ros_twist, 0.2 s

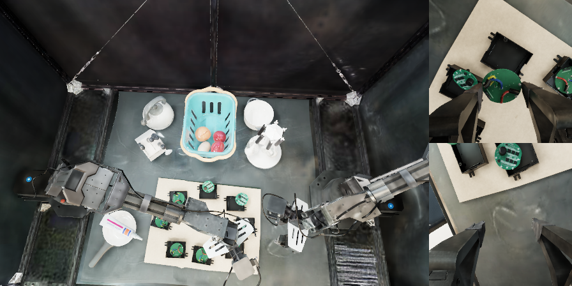R -126 -227 112, -20 38 -91, 90 -30 -32, 53. L -160 -87 87, -18 -22 -96, -53 84 -10, 43. Camera -149 -20 959, 34 1 -94, 4 -100 1

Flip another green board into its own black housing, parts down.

right_twist: {linear: {x: -0.002, y: 0.001, z: 0.001}, angular: {x: 0.00, y: 0.00, z: 0.00}}
right_gripper: {position: 0.054}
left_twist: {linear: {x: -0.028, y: -0.023, z: -0.033}, angular: {x: 0.32, y: -0.10, z: 0.12}}
left_gripper: {position: 0.031}
